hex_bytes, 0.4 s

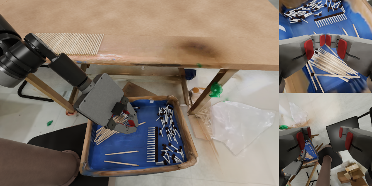R 57 216 -279, 28 96 7, -41 18 -89, 106. L -37 537 156, 48 85 -22, -41 0 -91, 12. Camera 562, -2 85 53, 100 2 0

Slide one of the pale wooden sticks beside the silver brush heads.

8008008008008008000007F782D7F0800800800E39
